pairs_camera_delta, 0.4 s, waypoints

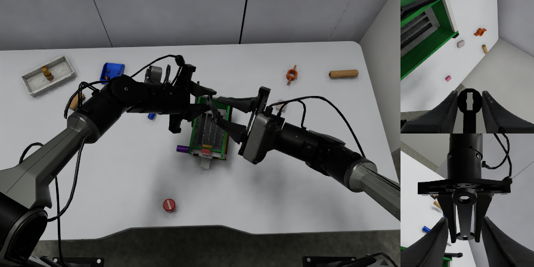R 42 -46 658, -90 -35 24, 24 -89 -38, 38. L 15 -75 708, 76 -8 65, 24 -89 -39, 29. Camera 853, -1 -40 -92

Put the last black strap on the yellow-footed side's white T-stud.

R: position x=-11 y=-6 z=+1 rotation rx=+0.5 ry=+0.7 rz=+0.1 grip=+1 | L: position x=+0 y=+0 z=+0 rotation rx=+0.3 ry=-0.6 rz=-0.2 grip=-29
